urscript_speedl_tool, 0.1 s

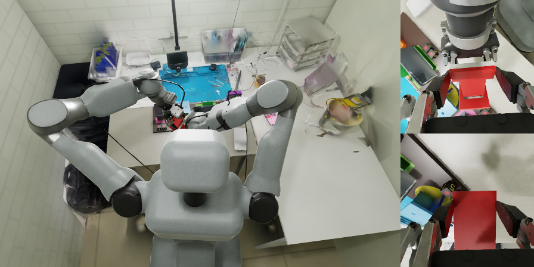R -76 1053 621, -32 86 40, -53 19 -83, 62. L -86 942 602, 33 94 0, -53 19 -83, 62. Camera 1140, 1 87 50, 100 -1 0

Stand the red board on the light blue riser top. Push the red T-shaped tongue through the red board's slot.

speedl(in_tool([0.001, -0.004, 0.001, 0.00, 0.00, 0.00]), a=5) # right
rq_move(202) # right
speedl(in_tool([-0.026, 0.003, 0.025, -0.01, -0.01, 0.03]), a=5) # left
rq_move(202) # left
